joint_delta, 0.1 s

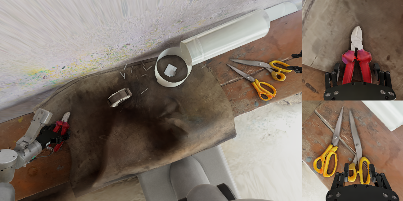R joints -13 62 -6 -65 16 0 56, 319 -505 124, 34 38 -86, 75 -67 0, 41. L joints -20 51 47 -52 -20 16 -40, 382 438 18, 26 -22 -94, -66 -75 0, 69. Camera 318 56 767, 7 -3 -100, -34 -94 0

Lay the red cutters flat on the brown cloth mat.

R500500500500500500500501 L499496501503501499502459
